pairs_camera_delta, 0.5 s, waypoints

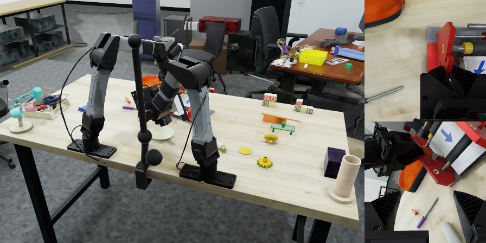R -83 -87 1417, 30 -29 91, 38 91 17, 93. L -34 -160 1547, 28 55 79, 85 25 -47, 8. Camera 740, 0 -87 -49

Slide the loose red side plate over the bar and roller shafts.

R: position x=+0 y=+0 z=+0 rotation rx=+0.1 ry=+0.0 rz=+0.1 grip=+1 | L: position x=+13 y=-2 z=-4 rotation rx=-0.4 ry=+1.7 rz=-0.9 grip=-8
